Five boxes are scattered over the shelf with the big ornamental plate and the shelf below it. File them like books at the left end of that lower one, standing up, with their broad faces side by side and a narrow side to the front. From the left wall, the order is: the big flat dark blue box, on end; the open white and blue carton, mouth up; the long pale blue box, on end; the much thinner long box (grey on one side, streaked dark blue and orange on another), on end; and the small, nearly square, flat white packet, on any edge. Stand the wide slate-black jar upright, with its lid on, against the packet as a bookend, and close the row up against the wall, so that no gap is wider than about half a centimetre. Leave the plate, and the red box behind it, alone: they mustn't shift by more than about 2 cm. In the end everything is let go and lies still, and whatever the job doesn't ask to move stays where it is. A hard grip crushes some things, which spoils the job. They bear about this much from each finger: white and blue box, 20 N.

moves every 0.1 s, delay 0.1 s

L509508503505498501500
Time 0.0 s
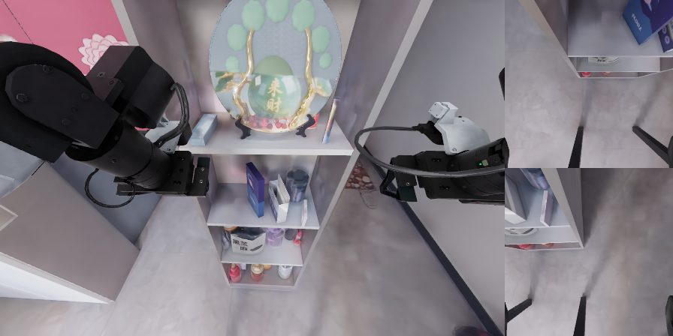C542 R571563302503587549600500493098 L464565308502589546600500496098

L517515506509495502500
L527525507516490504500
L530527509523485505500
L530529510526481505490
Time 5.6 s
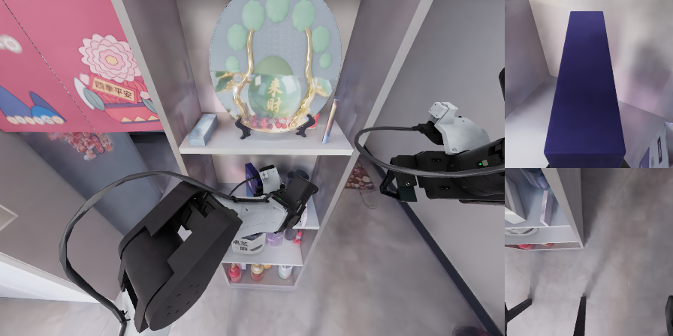C542 R571563302503587549600500493098 L502615351458536583590505543018

L505478498504499496490
L505478499504500497490
L505478499504500497490
L505478499504500497490
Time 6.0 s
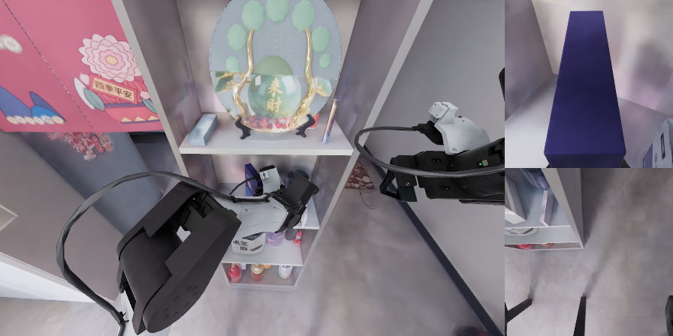C542 R571563302503587549600500493098 L502615351458536583590504543018

L505479499504500497490
L504480501505499496490
L502485501504499497490
L499493501
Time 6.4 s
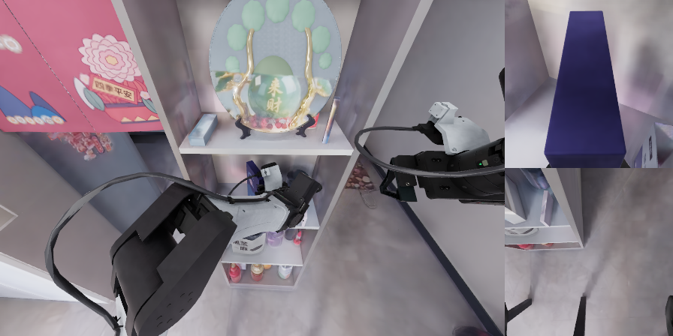C542 R571563302503587549600500493098 L504610351460535585591501542018

L498498500
hold
hold
hold
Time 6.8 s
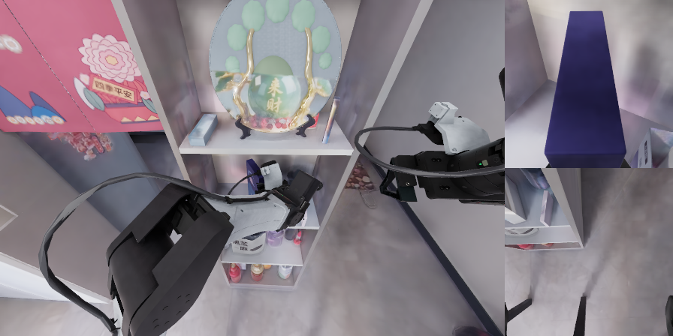C542 R571563302503587549600500493098 L504609351460535585590500543018

hold
hold
hold
hold
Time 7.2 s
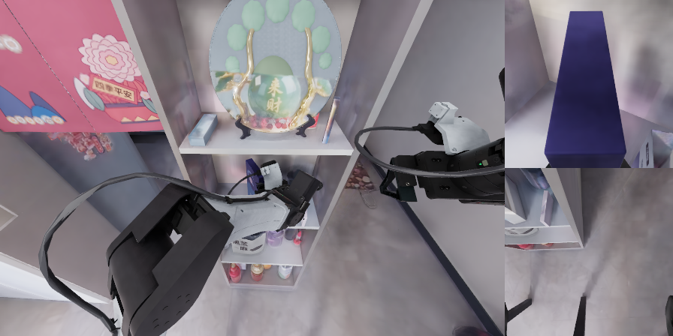C542 R571563302503587549600500493098 L503609351459534585590500543018

hold
L494498494502503501490
L488494489503505501490
L472490473504511505490
L463488464505516507490
L458489461504521511490
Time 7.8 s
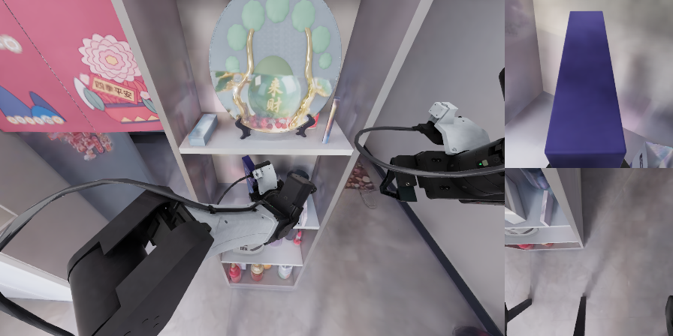C542 R571563302503587549600500493098 L498601345468523592592485536018

L459494465502523514490
L461504480500528516490
L465511492498533516490
L470521504495535515490
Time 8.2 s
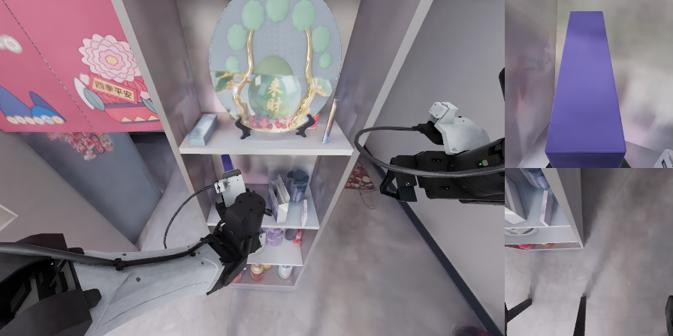C542 R571563302503587549600500493098 L479594336482513598597487520018

L478528508492536513490
L484539509488529510490
L486547506485522508490
L489548503485516506490
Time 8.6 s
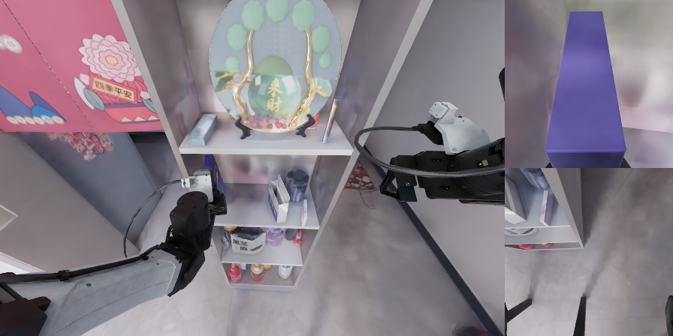C542 R571563302503587549600500493098 L465599341498518598600496503018

L488552501484511505490
L494547499485509504490
L497539497488508503490
L502529497492507502490
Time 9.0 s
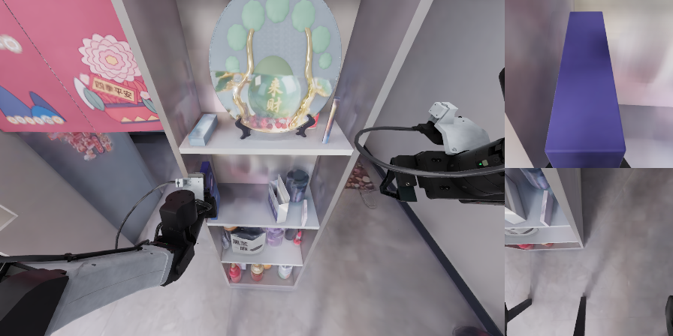C542 R571563302503587549600500493098 L459608343500528596600499501018

L504524496493507502490
L505521496494507502490
L505520496494506501490
L504520496494506501490
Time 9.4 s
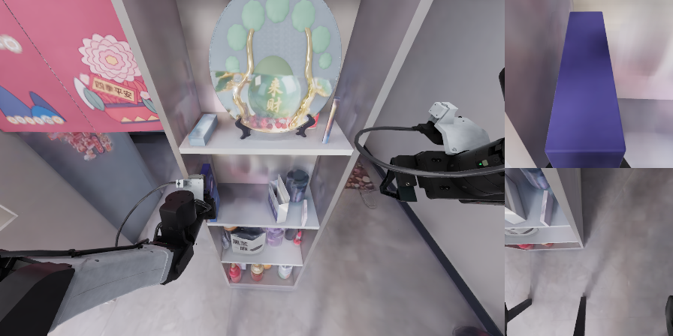C542 R571563302503587549600500493098 L459609343500529596600500500018

L504520496494506501490
L504517496495505501490
L504513496496504501490
L502509496498502500490
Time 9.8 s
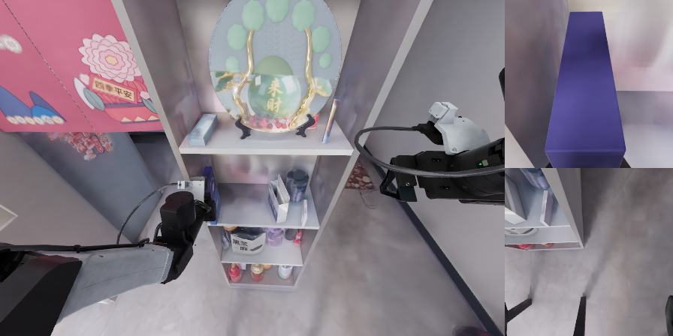C542 R571563302503587549600500493098 L460612342504533594600500496018

L501505498
L500502499
L499498501
L499497501
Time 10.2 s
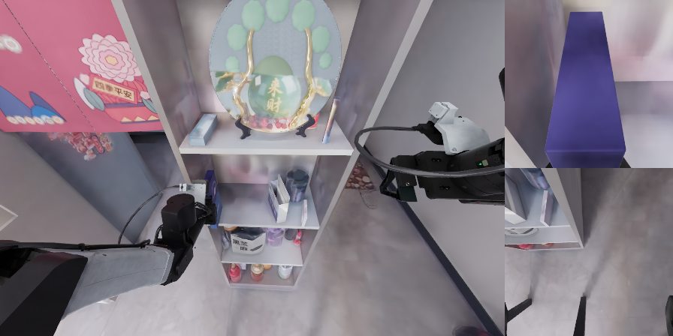C542 R571563302503587549600500493098 L461614341505535594600500494018

L499498500
hold
hold
hold
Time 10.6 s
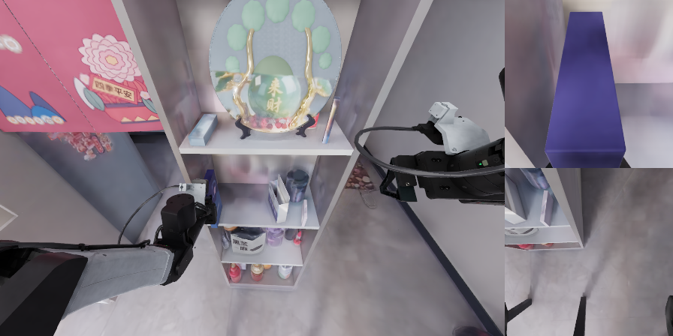C542 R571563302503587549600500493098 L460614341505534594600500494018

L499499503
L498499506
L498499507
L499498510
L501495512
L501495513
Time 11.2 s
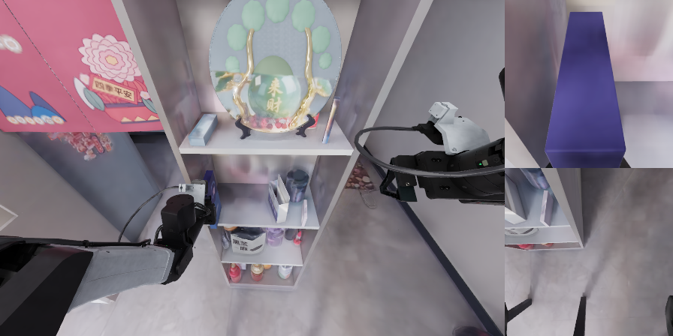C542 R571563302503587549600500493098 L459615342504535594600500496018

L502495514502501500490
L502495515
L502495513
L502495513
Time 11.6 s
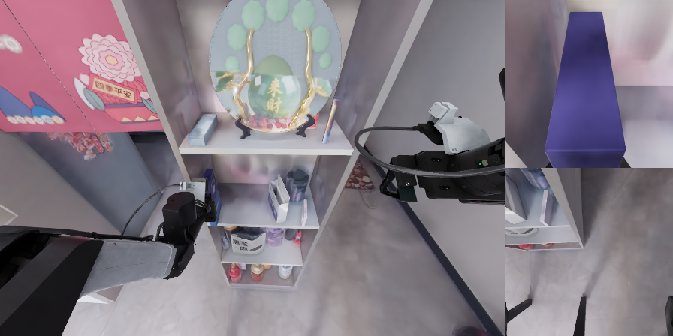C542 R571563302503587549600500493098 L459615345504534594600500496018

L503495514
L503495514
L503495514
L503495515
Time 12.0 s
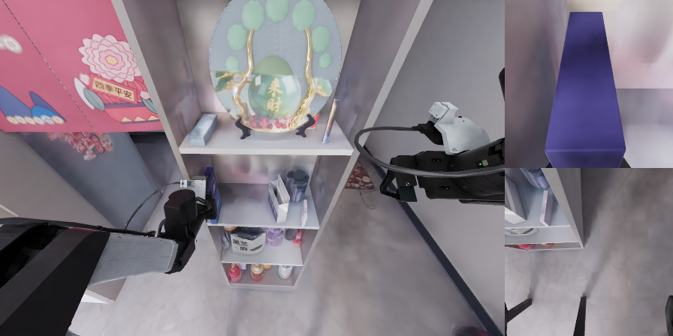C542 R571563302503587549600500493098 L459615347504534594600500496018

L503495514
L503495511
L502495508
L502497507
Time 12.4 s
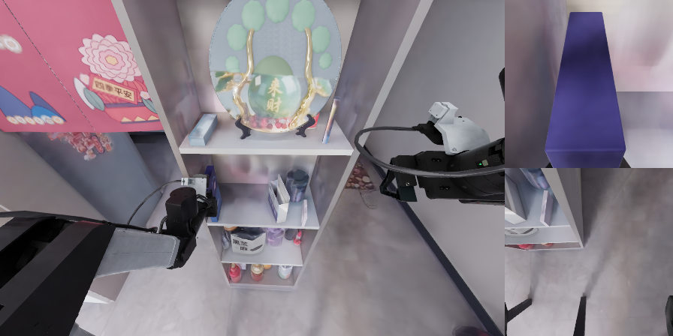C542 R571563302503587549600500493098 L459615348504534594600500496018

L503499507
L502501506
L502503505
L502503504500501500514
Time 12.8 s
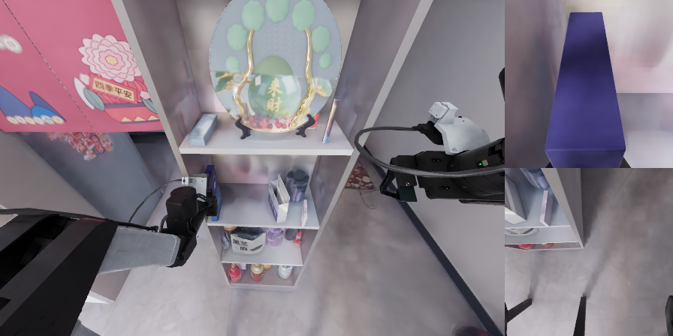C542 R571563302503587549600500493098 L459615349504533594600500495019

L502503503499501500512
L500500500500500500510
L500500500
hold
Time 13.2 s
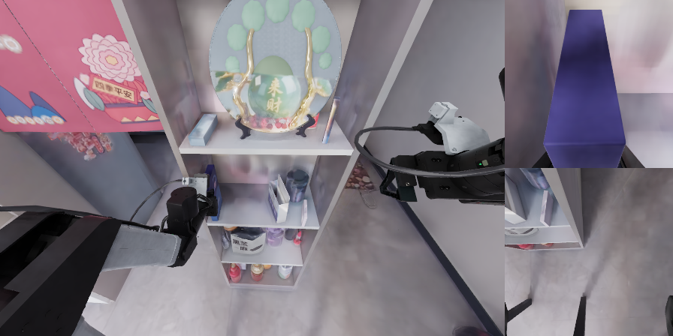C542 R571563302503587549600500493098 L460615350504532595600500495029

hold
L500503499
L500503499
L500503494
L499503489
L499503478
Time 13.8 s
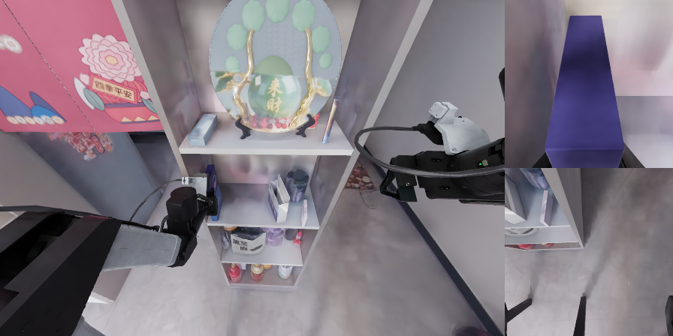C542 R571563302503587549600500493098 L459616349504532595600500495029

L499501469
L503495466501500500500
L508494466501499499500
L522499466500497499500
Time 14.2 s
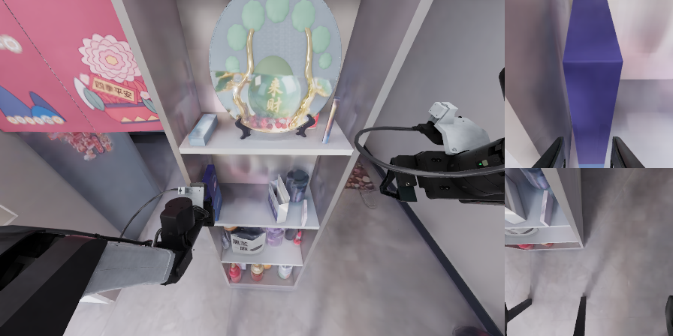C542 R571563302503587549600500493098 L459617339505534594600501495029

L533504466498495499500
L542509465496491499500
L542509466496487499500
L541506468498484499508
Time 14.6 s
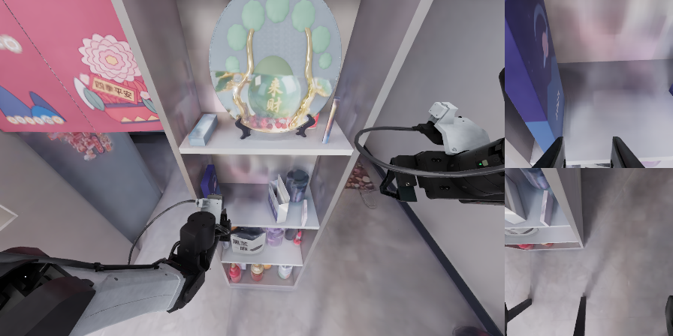C542 R571563302503587549600500493098 L477621327506540591600503492029

L540500473501482498508
L543496479503480497524
L545495480504480497520
L545494488505480495529
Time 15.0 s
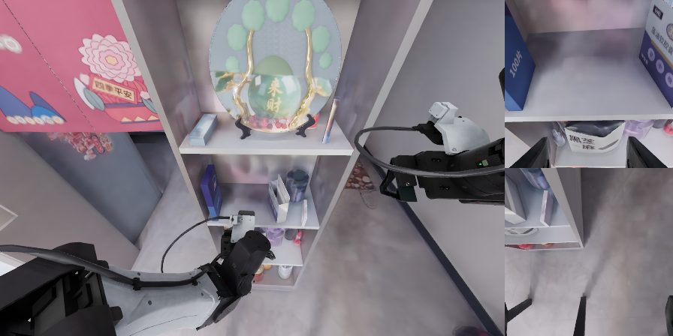C542 R571563302503587549600500493098 L494626317495547588600510500056

L546493495507481493520
L545497509506484491510
L545502518505487490500
L541508529502489491500
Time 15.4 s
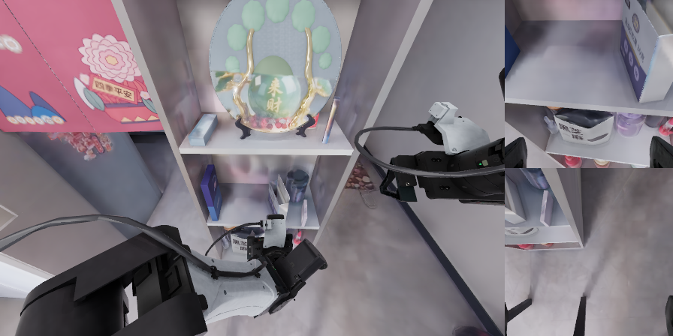C542 R571563302503587549600500493098 L510628319484547587599508513076

L540513535500492492500
L534513533499495494500
L526513531498496495500
L518510522498497497500
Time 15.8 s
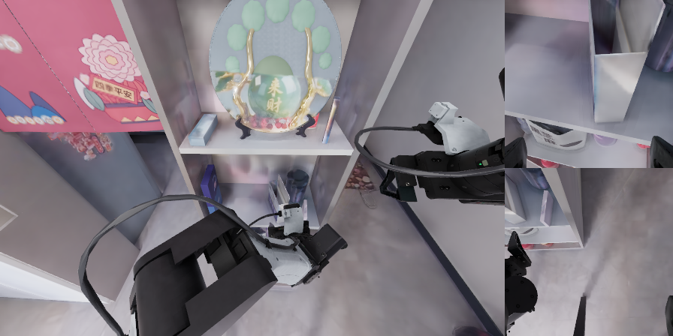C542 R571563302503587549600500493098 L523633329482549585598502519076

L514507515498498498500
L507504507
L503501504
L501501502
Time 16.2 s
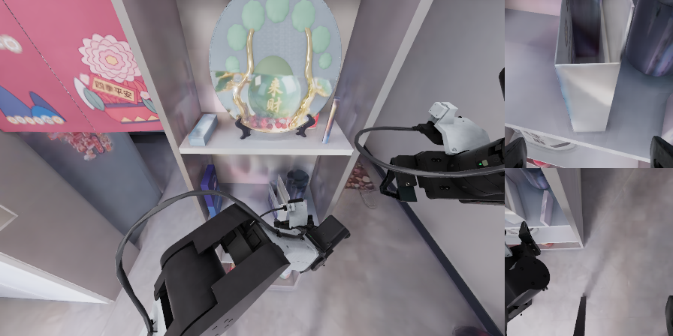C542 R571563302503587549600500493098 L526635333483551584598501520076

hold
hold
hold
hold
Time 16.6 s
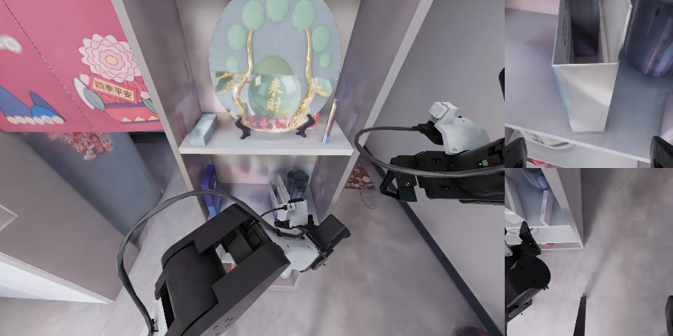C542 R571563302503587549600500493098 L527635333483552584598501520076

hold
hold
hold
hold
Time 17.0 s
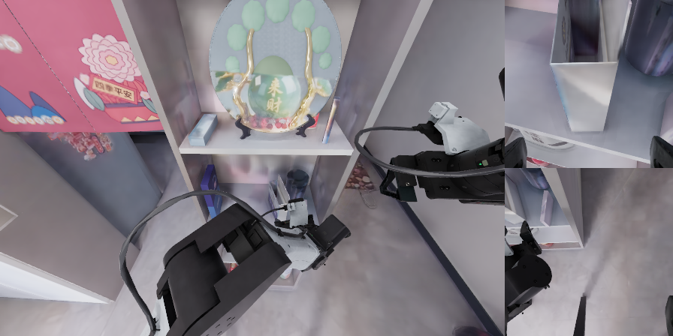C542 R571563302503587549600500493098 L527635333482552584598500520076

L496499512501499500500
L493499523502498500500
L492499529502498501495
L493500528501499502495
L497501523500501502495
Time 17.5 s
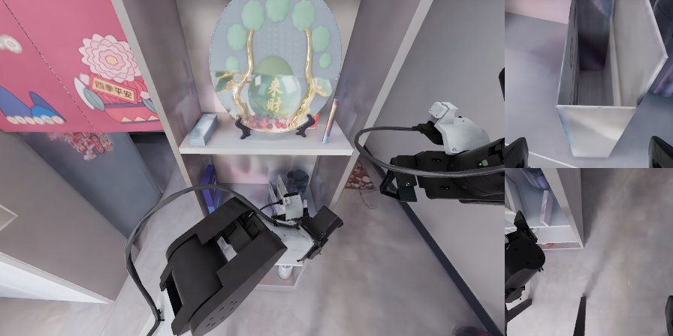C542 R571563302503587549600500493098 L523635341479550584597499525072

L499501520500503502495
L501501512499503501495
L503501505499504502495
L506501501499504501495
